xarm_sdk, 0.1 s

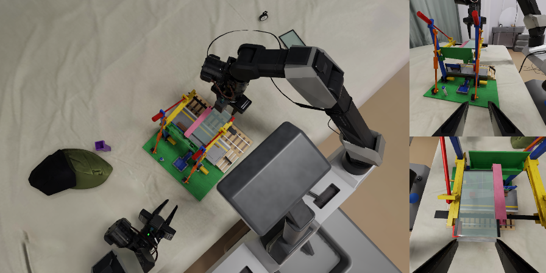R 369 -134 192, -3 17 -99, 99 14 0, 51. L 260 200 133, 22 -82 -53, -96 -26 0, 29. Camera 207 104 1060, 15 -14 -98, -67 -74 0
right.set_servo_cartesian([369.4, -134.4, 192.5, -179.9, -9.9, 97.9])
right.set_gripper_position(462)
left.set_servo_cartesian([259.8, 200.1, 133.1, 179.5, -57.7, -74.2])
left.set_gripper_position(258)

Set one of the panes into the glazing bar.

right.set_servo_cartesian([366.6, -131.9, 192.5, -179.3, -9.3, 97.8])
right.set_gripper_position(89)
left.set_servo_cartesian([259.8, 200.1, 133.0, 179.6, -57.7, -74.4])
left.set_gripper_position(257)
